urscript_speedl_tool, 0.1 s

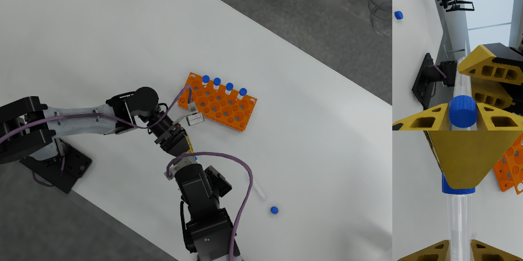R 27 785 -42, 4 91 41, 70 -32 64, 13. L -14 788 5, 68 6 -73, -6 -99 -13, 20. Camera 971, 0 100 9, 100 0 0

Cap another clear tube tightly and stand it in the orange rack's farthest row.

speedl(in_tool([-0.002, -0.001, 0.005, 0.03, -0.02, 0.00]), a=5) # right
rq_move(255) # right
speedl(in_tool([0.000, 0.000, 0.000, 0.00, 0.00, 1.33]), a=5) # left
rq_move(237) # left
